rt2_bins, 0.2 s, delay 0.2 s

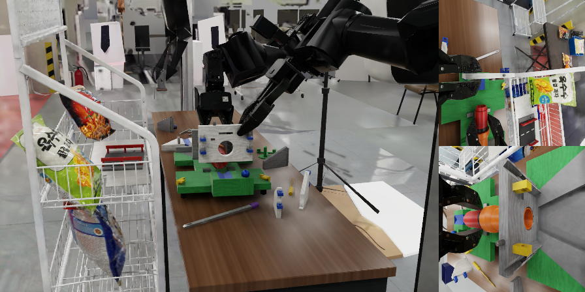R 467 -41 76, 5 54 -84, -100 10 0, 40. L 445 99 184, 64 -1 -77, -9 -99 -6, 12. Camera 698 1046 438, -20 -94 -29, -98 21 0

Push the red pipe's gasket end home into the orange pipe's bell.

0 128 126 128 128 128 128 198 128 128 128 128 128 128 255
